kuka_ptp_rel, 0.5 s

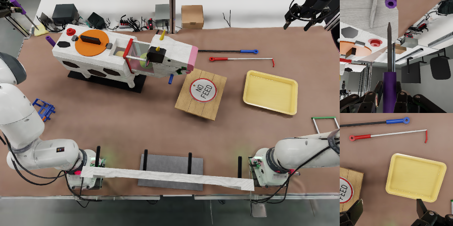R joints -2 -2 -2 -95 3 89 1, 533 -544 446, -8 5 -100, -7 -100 -4, 84. L joints 6 35 50 -68 -85 66 -74, 660 729 485, 39 -81 -43, 89 45 -2, 22. Camera -85 10 1040, 35 2 -94, 0 -100 -2

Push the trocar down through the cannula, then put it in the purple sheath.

L: PTP_REL {A1 -0.68, A2 0.57, A3 0.31, A4 -1.87, A5 0.36, A6 0.42, A7 1.89}
L: GRIP(0.0)
